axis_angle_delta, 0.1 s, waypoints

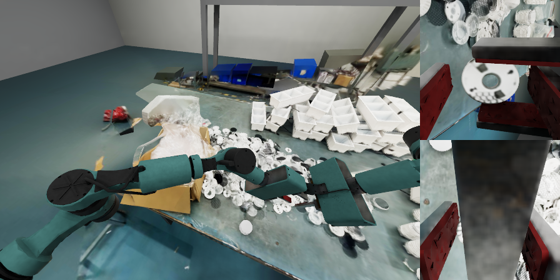R 554 -280 165, 15 40 -90, 98 -19 7, 32. L 559 -273 162, -16 -83 -53, -16 -51 84, 44. Base. Camera 389 -1 601, 70 0 -72, 0 -100 0

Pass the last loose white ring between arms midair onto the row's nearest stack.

right position: -0.1 0.0 0.0; rotation: -0.53 0.19 -0.82 0.5; gripper: 2.6
left position: 0.0 3.0 2.0; rotation: 0.15 -0.77 -0.62 0.7; gripper: 4.1
base: 0.0 0.0 0.0
